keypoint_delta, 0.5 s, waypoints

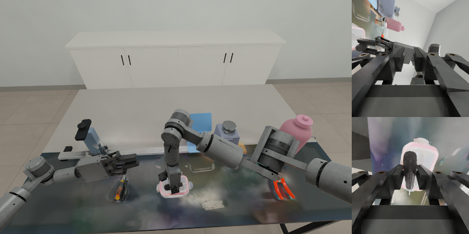R -16 728 293, -1 100 0, -27 0 96, 25. L -162 575 330, 98 -18 12, -21 -94 26, 20. Base. Camera 818, 0 71 70, 100 0 0

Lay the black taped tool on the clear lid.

R500518514501501488498500522 L500500500499496501501504499
